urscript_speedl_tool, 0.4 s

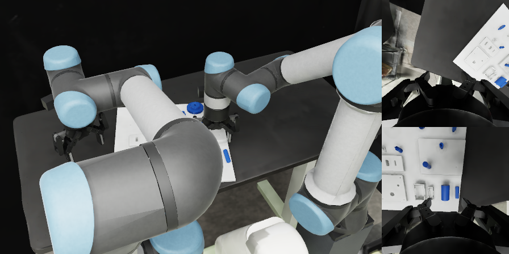R 73 879 883, 0 100 -1, 99 0 11, 82. L -280 766 732, 0 100 0, 72 0 69, 85. Camera 974, 0 68 73, 100 0 0

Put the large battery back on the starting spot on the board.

speedl(in_tool([-0.001, 0.018, -0.119, 0.00, -0.01, 0.00]), a=5) # right
rq_move(0) # right
speedl(in_tool([0.000, 0.000, 0.000, 0.00, 0.00, 0.00]), a=5) # left
rq_move(0) # left
